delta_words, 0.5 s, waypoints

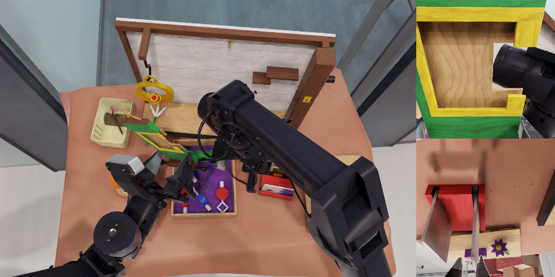R 129 726 224, 47 88 -9, 21 -1 98, 13. L -71 623 207, 41 9 91, 76 -58 -29, 72. Camera 813, -1 93 37, 100 1 0

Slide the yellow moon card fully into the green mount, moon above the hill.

R right 17 down 23 near 3 ccw 1 tipright 1 open 1 L right 0 tipaway 0 close 41
